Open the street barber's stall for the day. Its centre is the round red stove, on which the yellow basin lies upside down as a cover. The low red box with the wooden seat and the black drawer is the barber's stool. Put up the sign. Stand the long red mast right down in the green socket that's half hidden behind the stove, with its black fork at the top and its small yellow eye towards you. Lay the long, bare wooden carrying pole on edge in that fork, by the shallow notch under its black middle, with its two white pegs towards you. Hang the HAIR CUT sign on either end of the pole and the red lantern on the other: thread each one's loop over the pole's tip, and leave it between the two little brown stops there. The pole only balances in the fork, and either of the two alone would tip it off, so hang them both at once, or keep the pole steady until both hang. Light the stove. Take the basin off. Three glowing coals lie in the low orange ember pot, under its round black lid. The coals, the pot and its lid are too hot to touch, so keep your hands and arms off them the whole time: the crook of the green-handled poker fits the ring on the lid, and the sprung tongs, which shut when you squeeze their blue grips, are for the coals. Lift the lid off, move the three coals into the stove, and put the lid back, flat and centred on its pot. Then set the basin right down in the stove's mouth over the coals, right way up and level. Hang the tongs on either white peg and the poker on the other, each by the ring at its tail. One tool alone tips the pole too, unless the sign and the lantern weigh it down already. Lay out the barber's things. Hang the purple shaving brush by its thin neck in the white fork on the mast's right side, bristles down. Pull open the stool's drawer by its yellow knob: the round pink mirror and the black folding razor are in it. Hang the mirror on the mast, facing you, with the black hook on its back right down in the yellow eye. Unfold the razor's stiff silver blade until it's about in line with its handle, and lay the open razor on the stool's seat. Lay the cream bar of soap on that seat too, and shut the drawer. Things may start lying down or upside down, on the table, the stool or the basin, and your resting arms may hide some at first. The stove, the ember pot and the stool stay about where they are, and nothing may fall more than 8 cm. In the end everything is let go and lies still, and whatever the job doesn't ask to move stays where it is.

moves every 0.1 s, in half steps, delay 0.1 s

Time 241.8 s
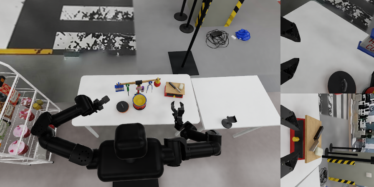C561 R588811403513526596599500487049e616738291 L414793390497582557553550431035e363715306

hold
hold
hold
hold
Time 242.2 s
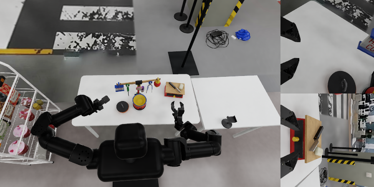C561 R588811403513526596599500487049e616738291 L414793390497582557553550431035e363715306

hold
hold
hold
hold
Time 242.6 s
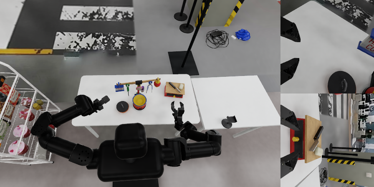C561 R588811403512526596599500487049e616738291 L414793390497582557553550431035e363715306

done
